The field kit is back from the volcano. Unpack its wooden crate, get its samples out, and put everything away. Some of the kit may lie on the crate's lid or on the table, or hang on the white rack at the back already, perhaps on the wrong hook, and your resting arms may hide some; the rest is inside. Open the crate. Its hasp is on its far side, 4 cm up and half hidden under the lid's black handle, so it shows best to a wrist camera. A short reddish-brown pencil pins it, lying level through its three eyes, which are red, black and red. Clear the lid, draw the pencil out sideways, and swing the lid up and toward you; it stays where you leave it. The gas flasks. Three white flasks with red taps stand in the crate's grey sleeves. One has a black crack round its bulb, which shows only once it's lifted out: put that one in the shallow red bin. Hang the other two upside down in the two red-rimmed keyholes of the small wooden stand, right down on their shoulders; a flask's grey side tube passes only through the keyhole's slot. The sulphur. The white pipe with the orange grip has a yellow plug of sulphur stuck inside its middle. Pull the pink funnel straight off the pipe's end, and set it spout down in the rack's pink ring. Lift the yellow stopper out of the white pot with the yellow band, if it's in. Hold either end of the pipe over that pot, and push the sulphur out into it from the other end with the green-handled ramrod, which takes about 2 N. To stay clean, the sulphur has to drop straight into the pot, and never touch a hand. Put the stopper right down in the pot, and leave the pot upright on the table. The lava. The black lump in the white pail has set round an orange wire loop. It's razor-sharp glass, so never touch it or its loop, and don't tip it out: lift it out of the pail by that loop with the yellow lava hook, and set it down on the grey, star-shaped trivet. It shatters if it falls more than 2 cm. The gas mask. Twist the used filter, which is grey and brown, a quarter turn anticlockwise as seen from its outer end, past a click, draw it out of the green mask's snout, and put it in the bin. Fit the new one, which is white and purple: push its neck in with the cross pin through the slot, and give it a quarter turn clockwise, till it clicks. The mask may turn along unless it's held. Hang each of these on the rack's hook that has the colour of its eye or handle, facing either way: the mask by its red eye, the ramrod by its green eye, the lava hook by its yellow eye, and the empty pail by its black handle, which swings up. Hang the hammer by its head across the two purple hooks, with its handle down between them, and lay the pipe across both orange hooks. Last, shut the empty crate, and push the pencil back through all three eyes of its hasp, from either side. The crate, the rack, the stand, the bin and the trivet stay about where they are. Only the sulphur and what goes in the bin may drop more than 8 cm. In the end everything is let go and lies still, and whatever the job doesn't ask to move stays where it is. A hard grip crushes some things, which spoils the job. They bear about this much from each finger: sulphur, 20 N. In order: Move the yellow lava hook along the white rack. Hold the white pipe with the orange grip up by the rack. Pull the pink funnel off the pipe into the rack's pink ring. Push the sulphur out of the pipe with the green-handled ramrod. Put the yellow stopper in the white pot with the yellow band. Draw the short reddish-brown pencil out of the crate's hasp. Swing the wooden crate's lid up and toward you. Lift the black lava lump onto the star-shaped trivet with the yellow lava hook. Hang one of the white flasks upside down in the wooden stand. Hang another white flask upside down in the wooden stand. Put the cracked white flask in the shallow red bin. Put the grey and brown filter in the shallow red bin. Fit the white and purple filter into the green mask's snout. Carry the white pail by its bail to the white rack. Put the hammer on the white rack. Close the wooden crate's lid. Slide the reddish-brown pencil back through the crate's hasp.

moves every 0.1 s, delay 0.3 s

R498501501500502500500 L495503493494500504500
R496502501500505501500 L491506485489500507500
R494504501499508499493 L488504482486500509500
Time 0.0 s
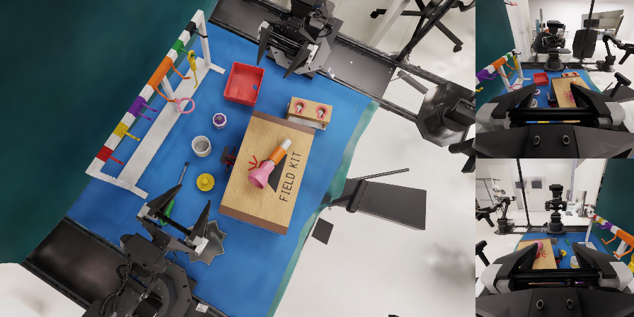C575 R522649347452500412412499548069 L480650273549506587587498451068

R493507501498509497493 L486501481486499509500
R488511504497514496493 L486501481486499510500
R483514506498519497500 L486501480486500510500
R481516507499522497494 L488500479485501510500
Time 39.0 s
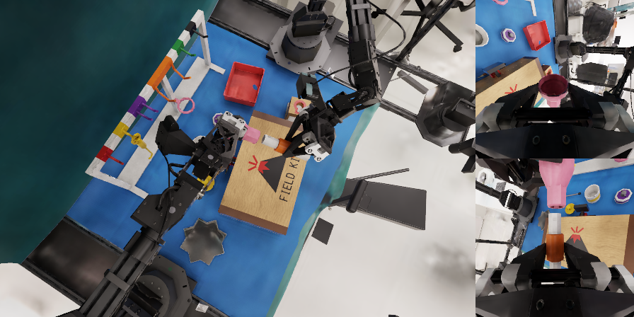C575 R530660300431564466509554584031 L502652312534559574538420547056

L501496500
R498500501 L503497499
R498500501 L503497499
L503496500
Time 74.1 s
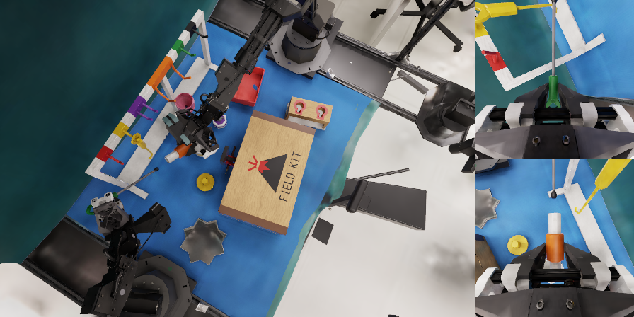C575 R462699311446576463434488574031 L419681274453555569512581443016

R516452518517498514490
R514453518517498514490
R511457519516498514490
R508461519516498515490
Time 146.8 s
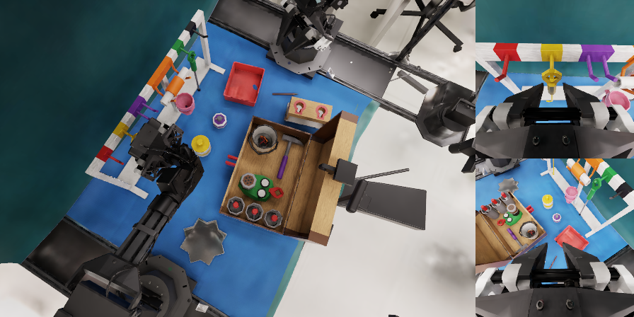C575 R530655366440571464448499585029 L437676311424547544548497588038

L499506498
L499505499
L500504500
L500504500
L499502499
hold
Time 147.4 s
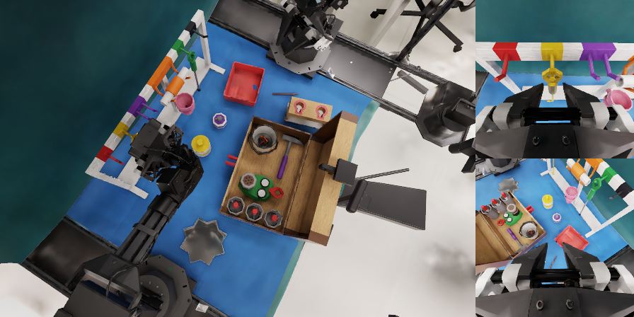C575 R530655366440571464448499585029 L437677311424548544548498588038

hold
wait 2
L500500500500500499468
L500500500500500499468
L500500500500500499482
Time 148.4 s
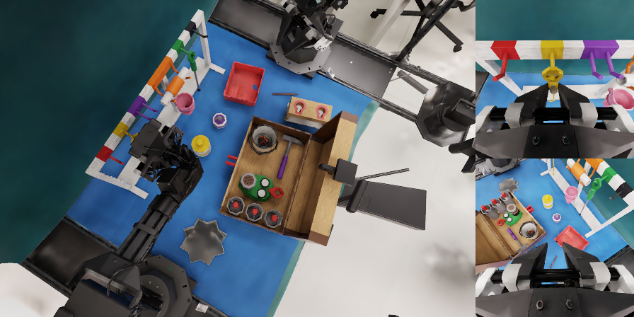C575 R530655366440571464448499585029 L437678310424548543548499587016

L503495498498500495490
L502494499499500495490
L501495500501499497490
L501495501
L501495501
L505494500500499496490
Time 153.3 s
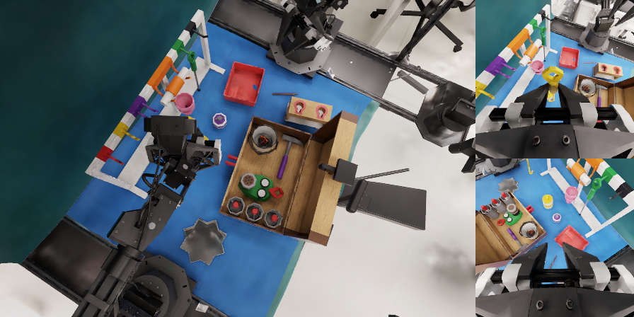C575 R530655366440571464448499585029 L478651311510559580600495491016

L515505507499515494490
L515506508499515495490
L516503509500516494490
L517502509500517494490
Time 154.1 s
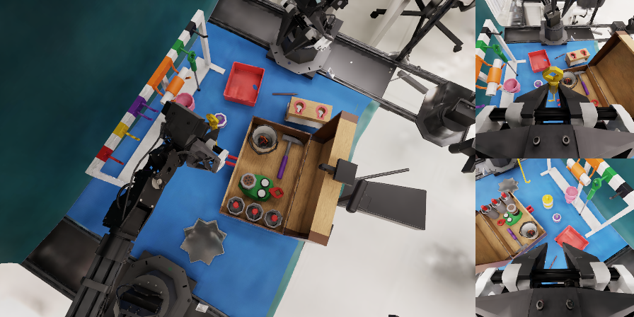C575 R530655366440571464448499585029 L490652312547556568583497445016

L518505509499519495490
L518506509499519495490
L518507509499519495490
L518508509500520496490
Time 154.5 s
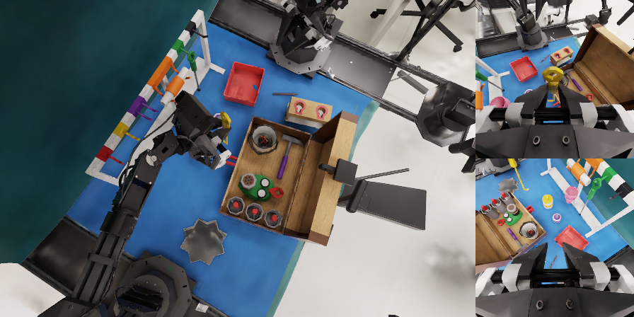C575 R530655366440571464448499585029 L498654314567555550562496422016

L518508509500520496490
L518509508500520496490
L518508508500520496490
L518508508500520496490
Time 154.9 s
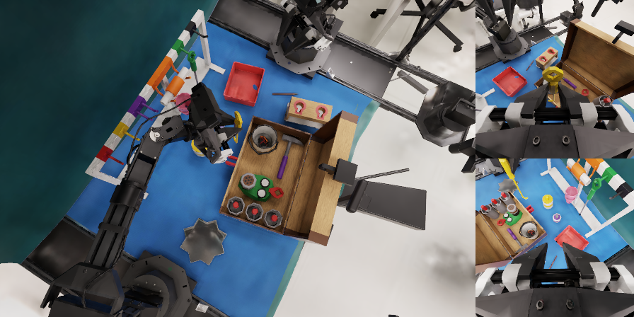C575 R530655366440571463448499585029 L505656315578554533541496409016

L518509508499520496490
L519509507500521496490
L520510506500521496490
L521510504500522496490
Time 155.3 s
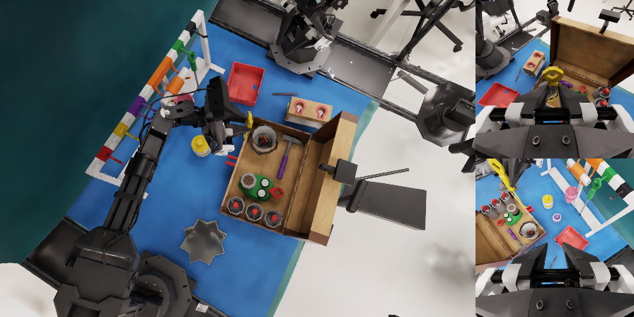C575 R530655366440571463448499585029 L512661317584553509511498401016

L523509503500522496490
L522508502501521496490
L515504502500514496490
L510505501500508497490
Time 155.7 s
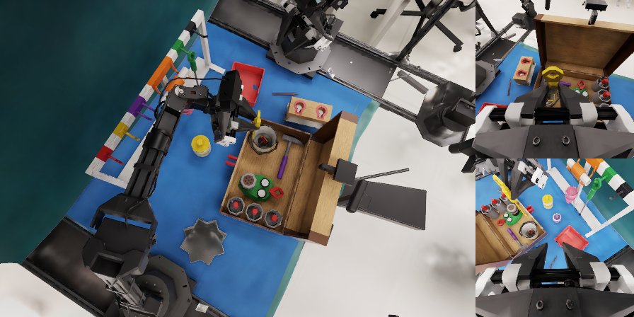C575 R530655366440571463448499585029 L518666319584552486484499401016

L506505501500504497490
L505505501499502497490
L505503501499501497490
L505503501499501497490
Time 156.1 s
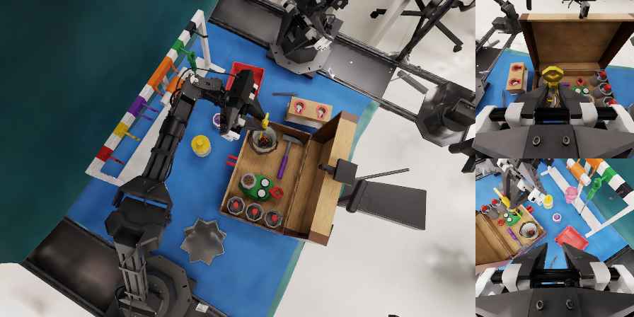C575 R530655366440571463448499585029 L522670319581552472467500406016

L505503501500501496490
L505503501499501496490
L505502501499501497490
L505498500499500497490
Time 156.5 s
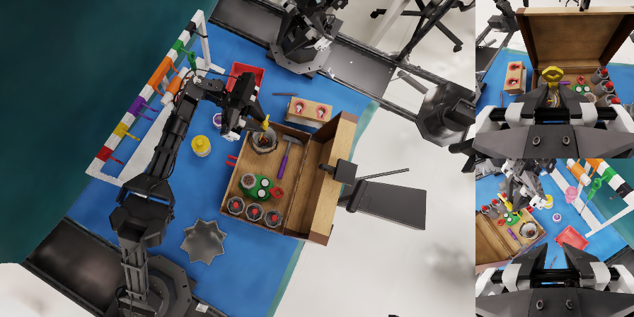C575 R530655366440571463448499585029 L522673319580552470465500406016

L505495500499500496490
L504494500499500496490
L503493501500499496490
L503494501499499496490
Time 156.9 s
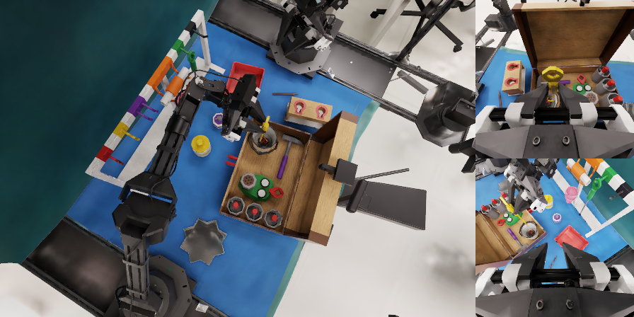C575 R530655366440571463448499585029 L523675319579552469463500407016

L503494501499499497490
L502495500
L501497501
L501498501
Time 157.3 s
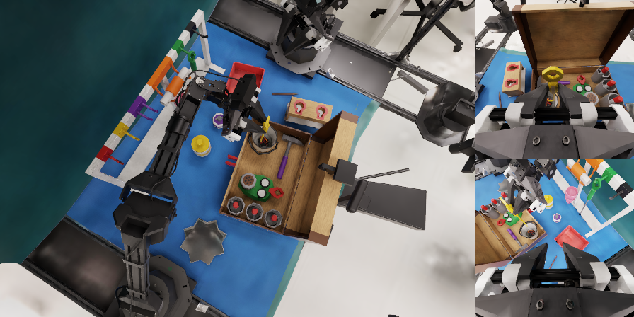C575 R530655366440571463448499585029 L523675319580551468463500407016

hold
hold
hold
hold
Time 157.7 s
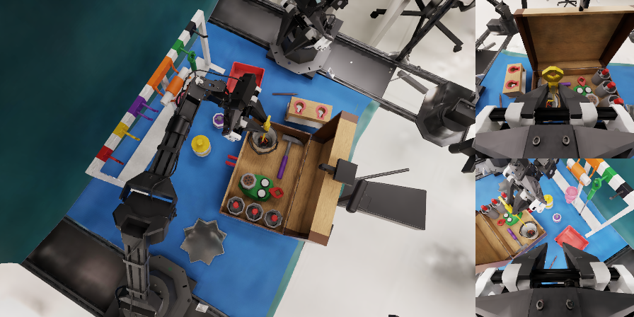C575 R530655366440571463448499585029 L524674319581550468463501407016

L500506500500501500490
L499511500500502500490
L499517500500503500490
L500519499500504500490
L499518500501504500490
L499516499501504500490
L499513499501504501490
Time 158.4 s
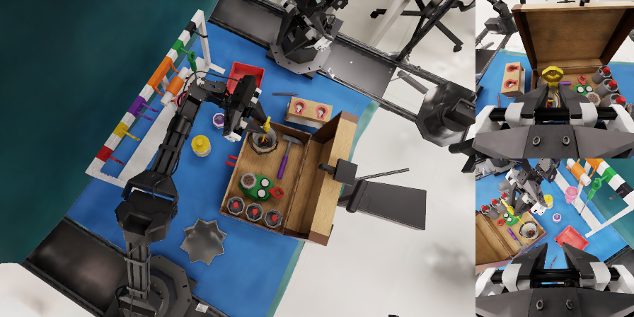C575 R530655366440571463448499585029 L524677319581549467462500407016

L499509499
L499507499
L500509499
L500510499500503500490
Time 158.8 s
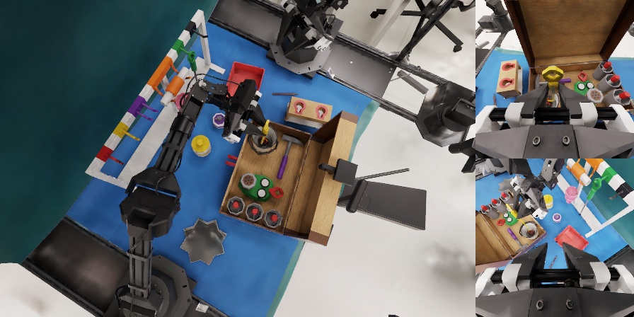C575 R530655366440571463448499585029 L524682320579549464459500409016

L500512498500503500490
L499509498
L500505498
L500503498
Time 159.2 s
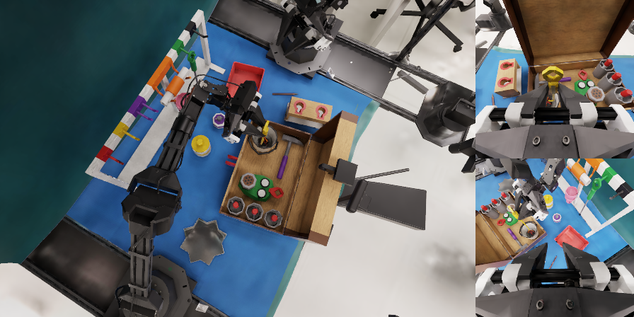C575 R530655366440571463448499585029 L524684320579549463457500410016

L500503498
L500503498
L500503498
L500503498
L500502498
L500502498
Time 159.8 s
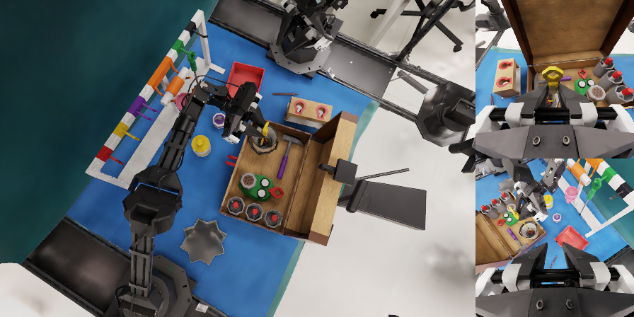C575 R530655366440571463448499585029 L524685320578549462456501410016

hold
hold
hold
L501500501
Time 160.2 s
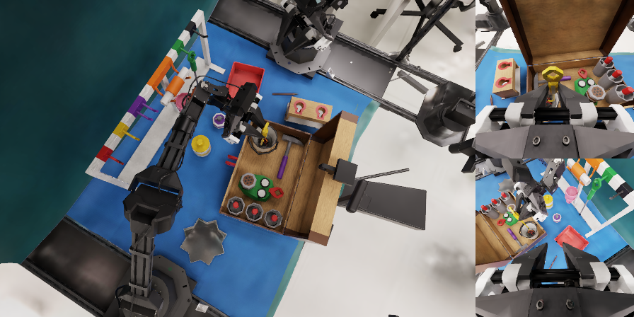C575 R530655366440571463448499585029 L524686319578550462456501410016

L501500503
L501499503
L501497503
L501496503
L501496503
L501496503
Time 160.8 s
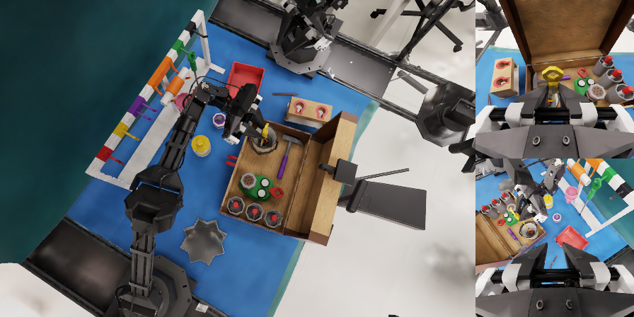C575 R530655366440571463448499585029 L524687319578549461455500411016

L500497502
L501498503
L502499505
L503499507
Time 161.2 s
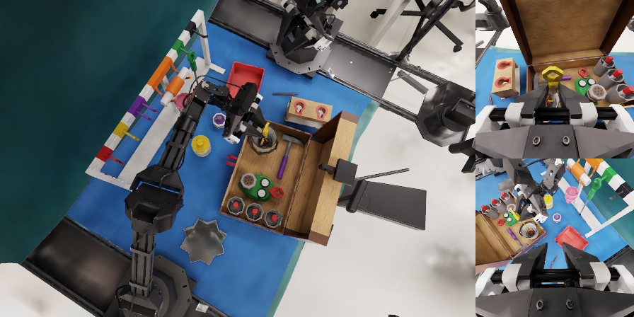C575 R530655366440571463448499585029 L524686320578550461455501411016

L504499507
L503499505
L502499502
L501499501
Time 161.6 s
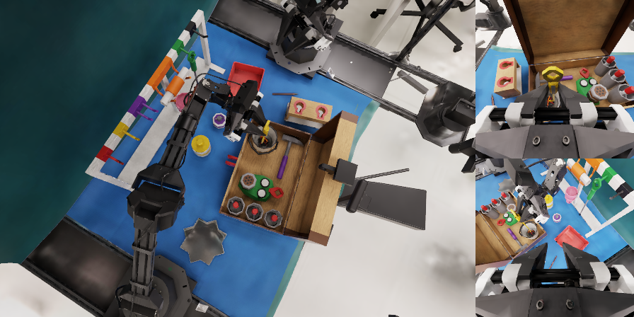C575 R530655366440571463448499585029 L525686321578550462455501410016

hold
L501498500
L500495500
L500496500
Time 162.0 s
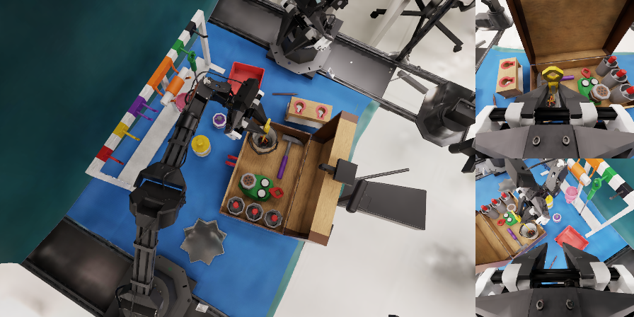C575 R530655366440571463448499585029 L525686322578550462455501411016

L500496500
L500497500
L500497500
L500498500
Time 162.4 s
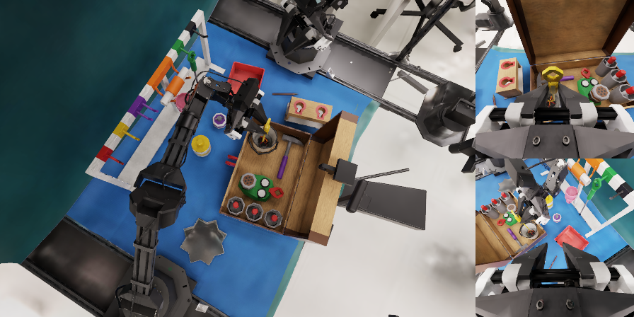C575 R530655366440571463448499585029 L525686322578550461455500411016

L500497500
L500493500
L500488500
L500484500
L500481500
L500476500
L500470500
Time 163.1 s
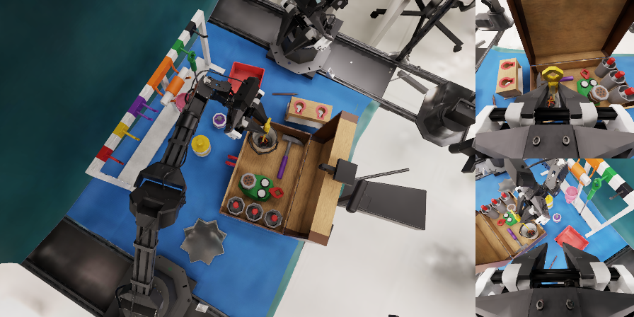C575 R530655366440571463448499585029 L525685322578549461455499410016

L500465500
L499462500503500499490
L499462500503500499490
L499461499503500499490
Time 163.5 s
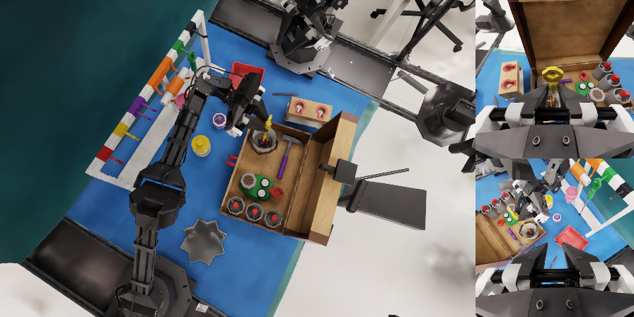C575 R530655366440571463448499585029 L525680322578549460456498410016

L498462500503500499490
L498462500503500499490
L498473500
L498486500
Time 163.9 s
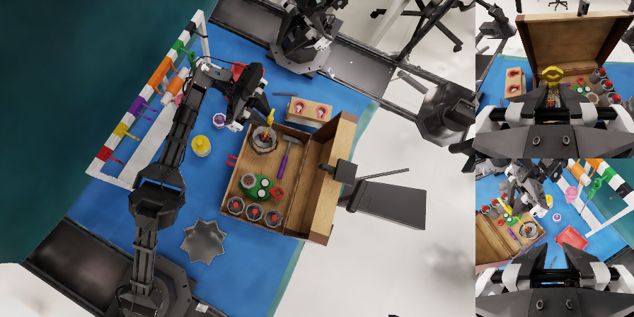C575 R530655366440571463448499585029 L526670322577549460455498411016

L498494501
L498494502
L498495502
L498497502
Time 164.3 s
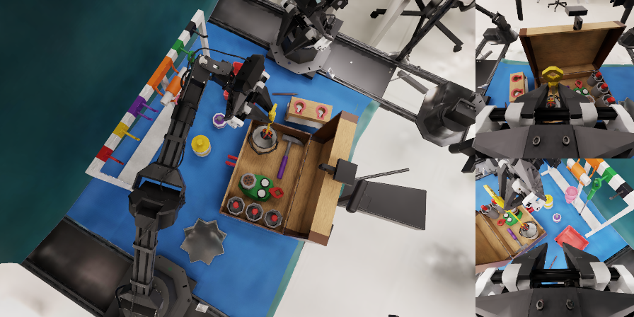C575 R530655366440571463448499585029 L526663322577550460455500411016

L497498502
L498498501
L498498501
L499498501
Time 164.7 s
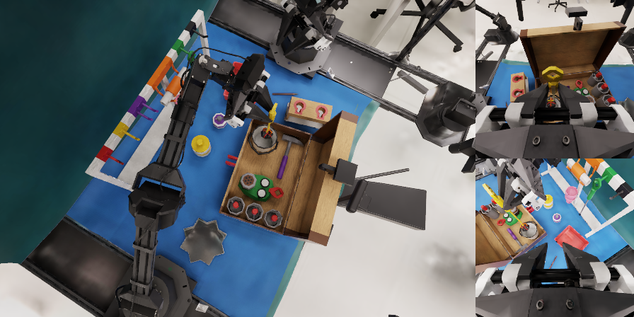C575 R530655366440571463448499585029 L526662322577550461455500411016

L499498500
hold
hold
hold
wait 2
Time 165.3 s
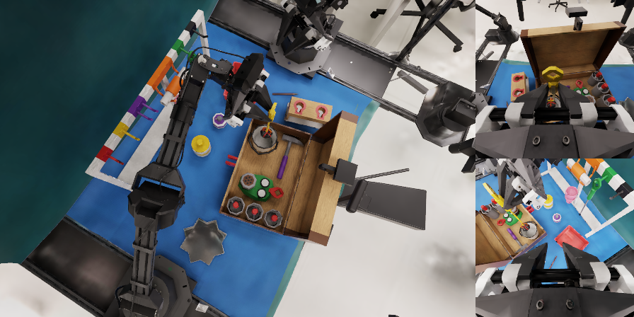C575 R530655366440571463448499585029 L526662322578550461455501411016

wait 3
L495501496500494500490
L490500491500487500490
L486497486500481500490
L483498483500479500490
L483500482499478500490
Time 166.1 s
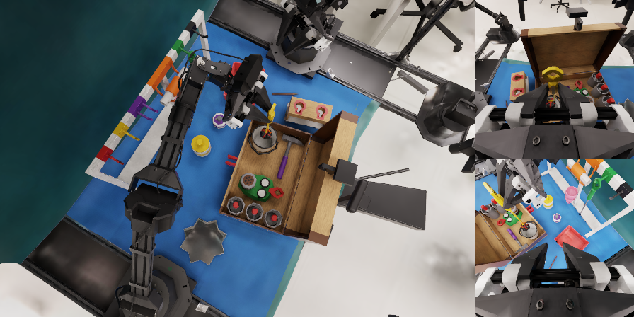C575 R530655366440571463448499585029 L525662321579549464459500409016

L484502482499478500490
L484502482499478500490
L485502482499478500490
L484502482499477500490
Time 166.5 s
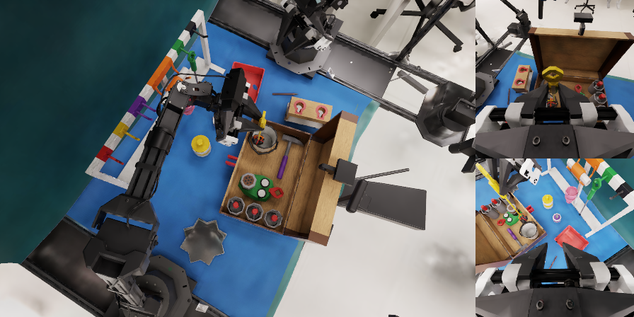C575 R530655366440571463448499585029 L520659316585549483480501402016

L484503482498477500490
L485504482497477500490
L487506481497478500490
L489507480497479500490
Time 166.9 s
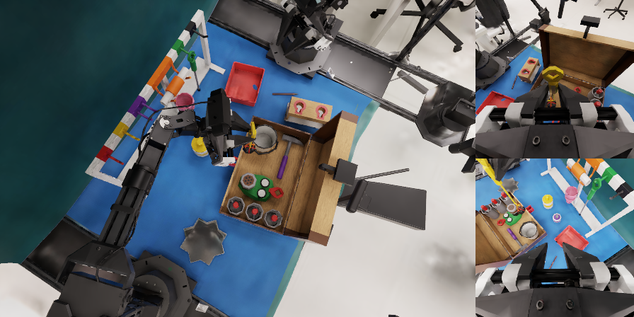C575 R530655366440571463448499585029 L513656308586549512512503401016

L490507480497479500490
L490508480497479500490
L490508480497479501490
L490511481497479502490
